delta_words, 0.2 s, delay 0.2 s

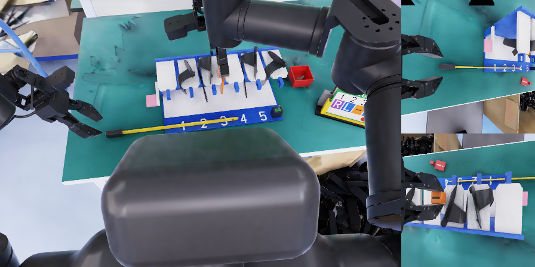R 67 602 565, 17 98 4, -14 -1 99, 30. L -316 703 430, 48 87 7, 15 0 -99, 48. Camera 775, 0 87 50, 100 0 0

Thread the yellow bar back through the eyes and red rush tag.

R left 2 up 11 near 1 tipaway 0 open 13 L right 0 tipaway 0 close 13
